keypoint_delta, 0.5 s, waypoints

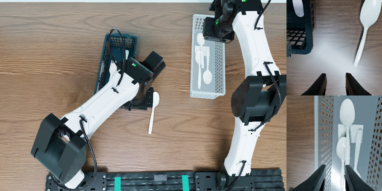R 237 757 486, -14 96 25, 98 16 -7, 22. L -22 782 236, -1 100 -2, 100 1 -5, 23. Camera 909, 0 95 33, 100 0 0

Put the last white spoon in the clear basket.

R398481419498511458531507453 L349466505520500499489502505
